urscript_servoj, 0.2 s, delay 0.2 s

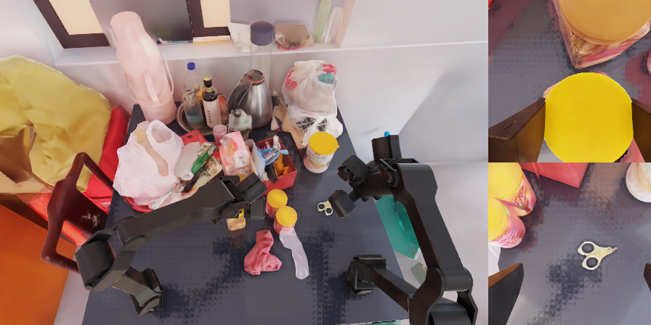R joints -3 59 61 -71 -17 -35, 213 -266 205, 37 27 -89, 58 -81 -1, 86. L joints -59 89 69 -54 -19 -51, 217 50 138, 41 -5 -91, -11 -99 1, 48. Camera -125 28 877, 56 -3 -83, -7 -100 -2
servoj([-0.0486, 1.0257, 1.0717, -1.2366, -0.2944, -0.6121]) # right
rq_move(0) # right
servoj([-1.0346, 1.5595, 1.2121, -0.9504, -0.3338, -0.8815]) # left
rq_move(112) # left

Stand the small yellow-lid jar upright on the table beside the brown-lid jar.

rq_move(1) # right
servoj([-1.0607, 1.7060, 1.2936, -0.8631, -0.3214, -0.8306]) # left
rq_move(240) # left
